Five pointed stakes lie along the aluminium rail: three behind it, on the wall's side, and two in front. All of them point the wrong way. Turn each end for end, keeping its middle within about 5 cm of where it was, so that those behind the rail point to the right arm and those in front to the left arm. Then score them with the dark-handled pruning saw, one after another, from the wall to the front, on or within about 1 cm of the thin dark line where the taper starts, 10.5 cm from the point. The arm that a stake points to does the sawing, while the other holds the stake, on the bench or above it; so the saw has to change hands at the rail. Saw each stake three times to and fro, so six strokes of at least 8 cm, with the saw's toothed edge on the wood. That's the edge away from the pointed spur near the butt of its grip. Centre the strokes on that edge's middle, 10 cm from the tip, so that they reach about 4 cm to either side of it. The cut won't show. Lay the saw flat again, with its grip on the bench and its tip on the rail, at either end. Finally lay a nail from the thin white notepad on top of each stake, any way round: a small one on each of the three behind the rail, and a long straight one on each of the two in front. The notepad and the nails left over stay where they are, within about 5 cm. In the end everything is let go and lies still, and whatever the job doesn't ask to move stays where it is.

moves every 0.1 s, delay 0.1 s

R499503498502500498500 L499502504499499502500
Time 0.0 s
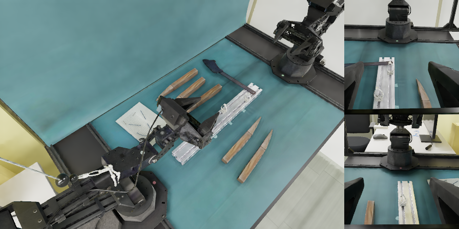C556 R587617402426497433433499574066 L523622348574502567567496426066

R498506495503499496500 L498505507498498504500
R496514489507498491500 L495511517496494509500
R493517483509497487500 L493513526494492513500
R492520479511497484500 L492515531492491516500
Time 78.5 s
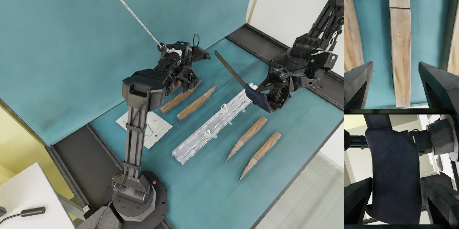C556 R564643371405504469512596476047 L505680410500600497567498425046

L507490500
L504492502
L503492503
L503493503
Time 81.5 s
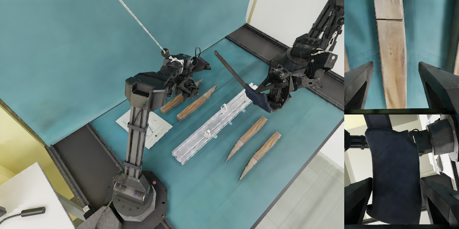C556 R564643371405504469512596476047 L506691408499600501566502425046

L493512496497499501500
L494510497
L496506498
L498503499
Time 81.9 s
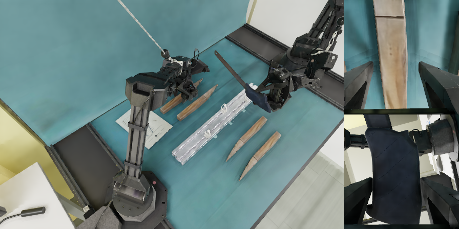C556 R564643371405504469512596476047 L505694407498600499566501425046

hold
hold
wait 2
L500500499500500500460
L500500499499500500460
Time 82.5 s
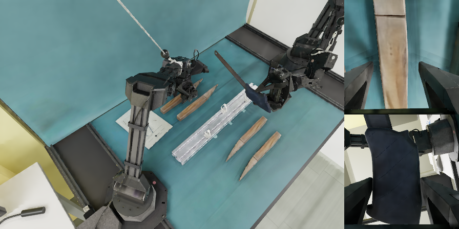C556 R564643371405504469512596476047 L504694407498600499567500425039

L500500500500500500468
L500499500500500500473
L500499501500500500473
L500500500500500500473
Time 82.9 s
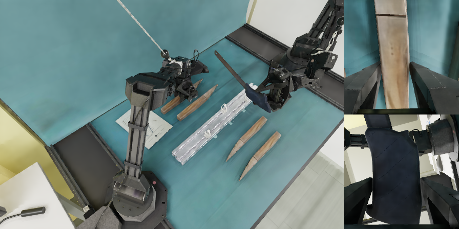C556 R564643371405504469512596476047 L504694406498600499567500425027

L500493501
L500486501
L501471502
L502457504502502499490
L503455506503502498490
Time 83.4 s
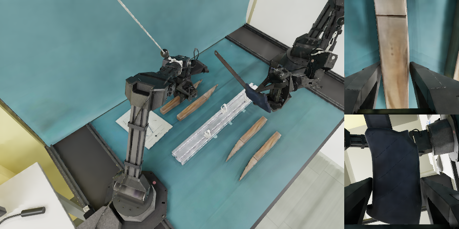C556 R564643371405504469512596476047 L504691405497600495566499425027

L507453507504507498490
L511451508504511498490
L511460507504509498490
R498498499 L515461506504513497490
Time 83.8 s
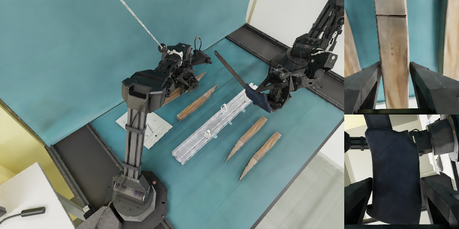C556 R564643371405504469512596476047 L505679407497600496561498421027

R495498499 L519459506503518497490
R481496495499501499490 L523454506504520497490
R468491492 L523456505504519497490
R471491494 L518466503503514497490
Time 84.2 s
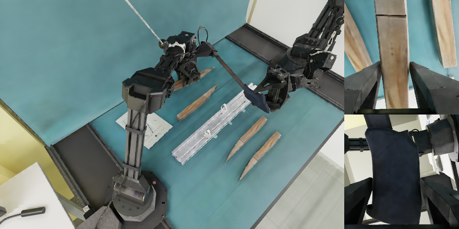C556 R561643370405504469512596476047 L508669409498600497545498411027

R473495494 L514474502503509498490
R475498491 L511480502503506498490
R476499491500500501490 L510483502503506498490
R479498494 L511485501503505498490
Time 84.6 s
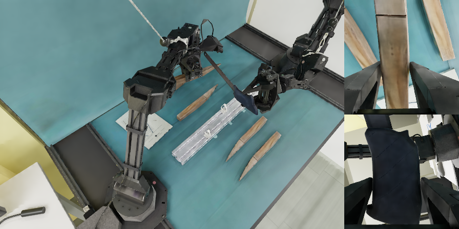C556 R552643368405505470512596476047 L511663409499600497536498407027

R485501495 L509487501502504499490
R491504495 L509489500502503499490
R494504496 L508492500502502499490
R494503497 L508493500502502498490
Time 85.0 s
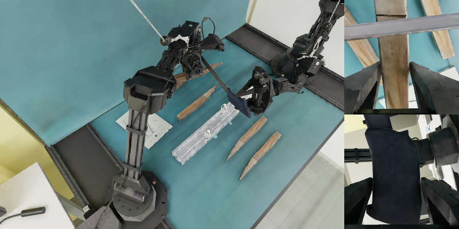C556 R548645367405505470512597477047 L511661410500600498534498406027

R494501498 L508493500502502498490
R495502499 L508493501502502499490
R497502499 L506493501
R497499500 L504495500
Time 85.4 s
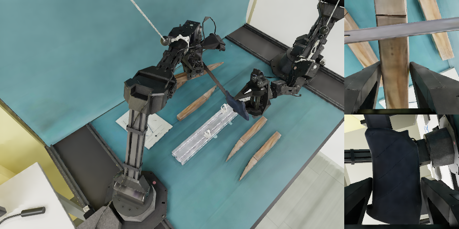C556 R547648366405505470512597477047 L513660410500600498533498406027

R498498499 L501497500
R498496500 L499498500
R498496499 L499498500
R498495499
R498496500
R498496500
R498497500
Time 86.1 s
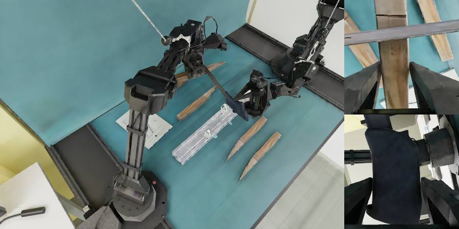C556 R547648366405505470512596476047 L513660410501600499532499405027

R499497500
R499498500
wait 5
R503502501 L501500500501500498490
R506505501499500500490 L501500500501500497490
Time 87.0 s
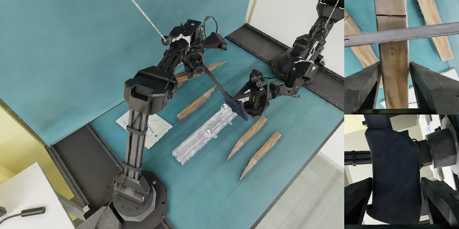C556 R546647366405504470512596476047 L514659410501600499532499405027

R506510501 L499500500501500496490
R506516500 L498501499501499495490
R506518500 L496501500501499495490
R506516499502499498490 L496501500501499496490
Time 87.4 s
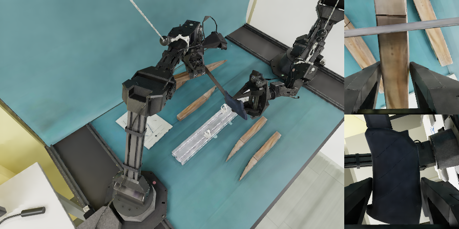C556 R546648367404502471510596473047 L515659410506600501531500405027

R500514506502501498490 L496501500
R494513513501503498490 L496500501
R486512523501506498490 L496500501
R478512534501509497490 L496499501500499498490
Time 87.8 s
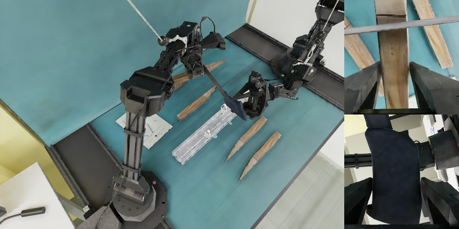C556 R545649368404501472509596473047 L514659410508600502531500405027

R475512539502510497490
R476512540502510497490
R479511539501510497490 L500501500500500499490
R481511538501509497490
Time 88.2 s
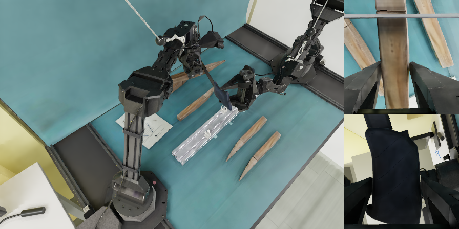C556 R536649380401502483506596472047 L514659410510599502532499405027

R485510532502508498490 L500501500501500499490
R488510527502507498490
R499509509502502498490 L499501500500500499490
R508509493502498498490
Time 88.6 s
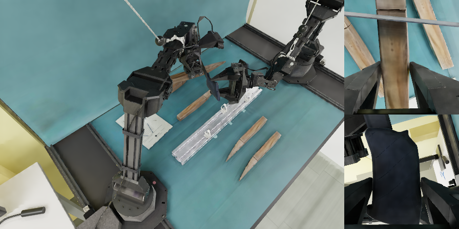C556 R530650390400502492504596471047 L514659410511599503532499405027

R518509478502493498490 L499500500500499498490
R525508466502490498490
R528508462502489498490
R529508463502489498490 L501500500501500498490
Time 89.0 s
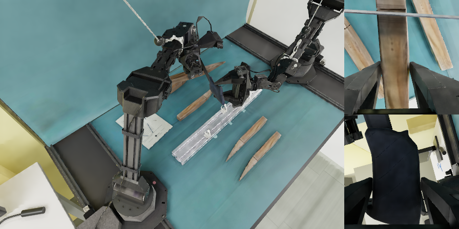C556 R534650383401502486506596472047 L514659410512599503532499405027

R530508465502490498490
R529508467501490498490
R527508472501491499490
R523507478501493499490 L500500500500500498490
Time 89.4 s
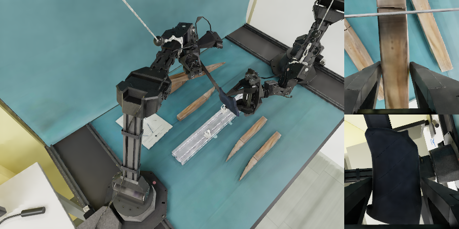C556 R543650371403503475510596473047 L514659410513599504532499405027

R509507493502498499490
R498509507502502498490
R486508521502506498490
R478508532502509498490 L501499500501501499490
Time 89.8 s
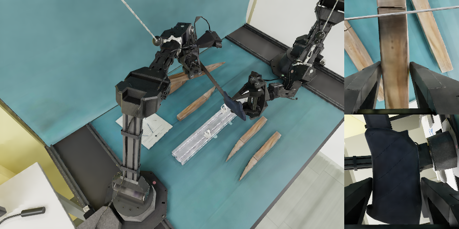C556 R545650368404502472510596473047 L514659410515599504532499405027

R476507536501509498490
R477508537501509498490 L500500500501500499490
R478508537501509498490
R480507536502509499490 L500500500500500498490
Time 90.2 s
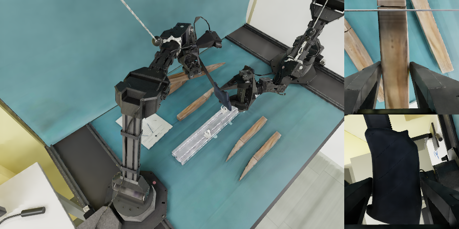C556 R536650380401503483507596472047 L514659410516599505532499405027

R485508531502508499490
R489508526502506498490
R499508507502501498490
R508508492502498498490
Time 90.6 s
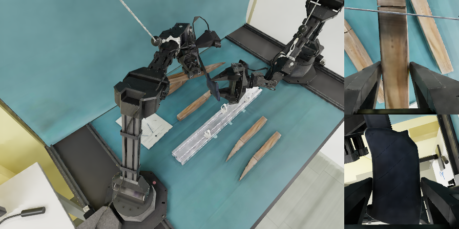C556 R530650390400503492505596471047 L514659410517598505532499405027

R518507476502493498490 L501501500501500499490
R525507466502491499490
R527506463502490499490 L500500500501500498490
R528507464502489499490 L500499500
